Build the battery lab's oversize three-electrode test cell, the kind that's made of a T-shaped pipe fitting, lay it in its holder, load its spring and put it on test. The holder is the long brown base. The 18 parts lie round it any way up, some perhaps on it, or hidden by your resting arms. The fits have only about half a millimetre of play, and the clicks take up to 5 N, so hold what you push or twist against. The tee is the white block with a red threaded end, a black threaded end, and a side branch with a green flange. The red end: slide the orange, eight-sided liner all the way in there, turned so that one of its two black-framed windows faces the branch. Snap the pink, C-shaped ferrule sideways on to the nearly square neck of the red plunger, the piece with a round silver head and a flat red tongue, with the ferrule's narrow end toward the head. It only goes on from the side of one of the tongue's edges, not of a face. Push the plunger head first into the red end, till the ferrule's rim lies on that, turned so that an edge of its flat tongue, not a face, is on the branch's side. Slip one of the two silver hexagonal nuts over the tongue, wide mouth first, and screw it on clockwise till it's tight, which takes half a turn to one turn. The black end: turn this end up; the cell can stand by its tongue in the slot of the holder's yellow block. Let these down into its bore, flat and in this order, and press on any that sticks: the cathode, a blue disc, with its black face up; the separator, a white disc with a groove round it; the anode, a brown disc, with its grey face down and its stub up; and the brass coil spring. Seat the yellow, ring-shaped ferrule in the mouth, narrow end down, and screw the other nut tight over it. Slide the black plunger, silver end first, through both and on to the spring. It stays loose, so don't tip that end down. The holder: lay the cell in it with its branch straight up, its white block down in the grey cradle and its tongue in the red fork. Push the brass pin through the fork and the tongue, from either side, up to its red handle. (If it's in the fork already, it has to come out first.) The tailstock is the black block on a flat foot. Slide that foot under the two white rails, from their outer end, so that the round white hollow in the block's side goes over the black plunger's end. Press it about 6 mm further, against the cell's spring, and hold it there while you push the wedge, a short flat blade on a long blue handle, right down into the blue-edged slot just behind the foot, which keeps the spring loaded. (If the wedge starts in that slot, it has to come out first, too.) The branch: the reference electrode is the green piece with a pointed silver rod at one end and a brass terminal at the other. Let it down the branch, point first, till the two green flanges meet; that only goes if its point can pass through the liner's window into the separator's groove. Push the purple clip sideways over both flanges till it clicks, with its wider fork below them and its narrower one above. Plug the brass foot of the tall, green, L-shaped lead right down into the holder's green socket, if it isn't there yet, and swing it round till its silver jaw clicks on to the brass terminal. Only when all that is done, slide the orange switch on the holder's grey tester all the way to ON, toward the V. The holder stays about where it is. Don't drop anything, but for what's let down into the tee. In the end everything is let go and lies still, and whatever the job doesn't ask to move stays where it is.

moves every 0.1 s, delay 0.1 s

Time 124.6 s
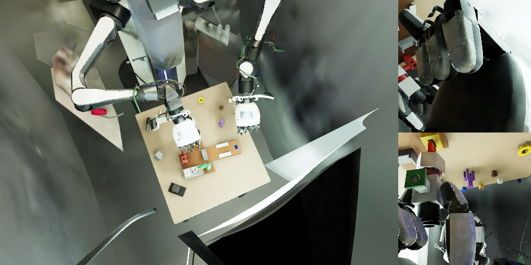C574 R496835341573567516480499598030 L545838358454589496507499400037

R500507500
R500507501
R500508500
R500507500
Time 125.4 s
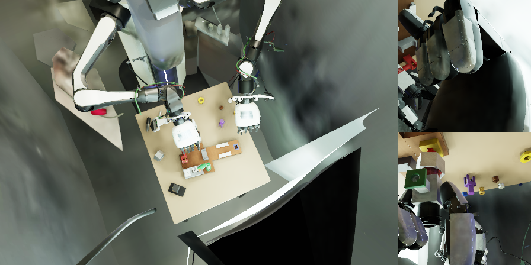C574 R496840341573567516480499598030 L545838358454589496507499400037

hold
hold
hold
R500501500500499500527 L503506502500503493500
R500500500500499501527 L506512504500506486500
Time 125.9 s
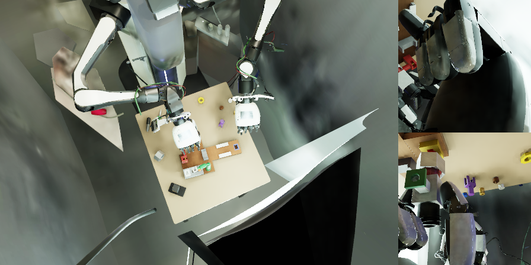C574 R496840341573567516480499598030 L545838358454589496507499400037

R490492499500500501517 L506516506501507484500
R480484499501500500511 L504517507501507484500
R475478498501500500508 L504517506501506484500
R473477496500501500506 L505517506501506484500
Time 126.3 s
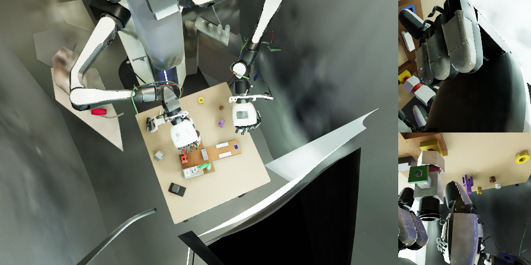C574 R493837341572567517478499598044 L549843359477597498498497400037

R474477496500502499505 L504517506500506485500
R476480498500501499505 L503515506501505488500
R479483498501501500505 L502513505501504490500
R487490499 L500508502501503494500
